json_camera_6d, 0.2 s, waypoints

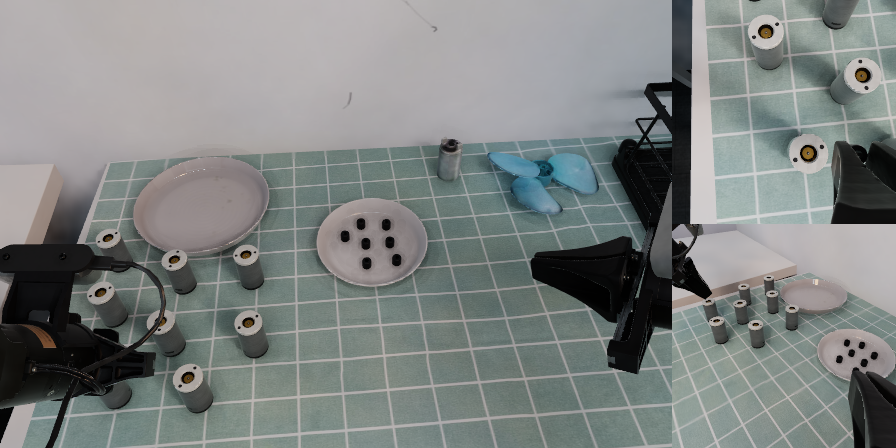R 175 35 461, -79 -12 60, 52 -64 56, 0. L -219 128 538, 7 21 98, 100 1 -8, 11. Camera 566, -5 -67 -74
{"right": {"position": [0.175, 0.035, 0.461], "rotation": [-0.314, -0.756, -0.575, 0.521, -0.643, 0.561], "gripper": 0.000}, "left": {"position": [-0.219, 0.128, 0.538], "rotation": [0.029, -0.978, 0.205, 0.997, 0.013, -0.078], "gripper": 0.011}}

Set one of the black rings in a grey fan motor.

{"right": {"position": [0.175, 0.035, 0.461], "rotation": [-0.314, -0.756, -0.575, 0.521, -0.643, 0.561], "gripper": 0.000}, "left": {"position": [-0.221, 0.131, 0.540], "rotation": [0.024, -0.976, 0.216, 0.997, 0.009, -0.070], "gripper": 0.005}}
